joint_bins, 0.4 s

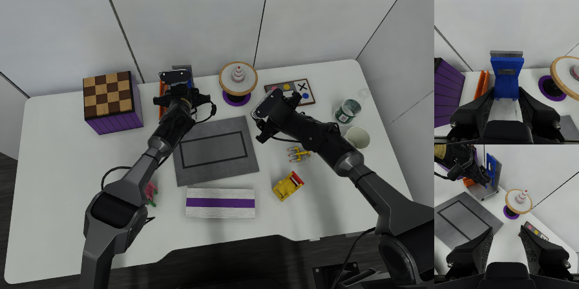R joints 14 101 -68 26 17 -56, 458 -156 177, 67 31 -68, 63 -72 29, 53. L joints -30 137 -115 41 31 -53, 587 58 110, 76 -5 -65, -7 -100 0, 46. Camera 109 12 860, 36 -4 -93, -12 -99 0

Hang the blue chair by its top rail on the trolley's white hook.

128 128 128 128 128 128 136 129 132 120 123 130 134 100
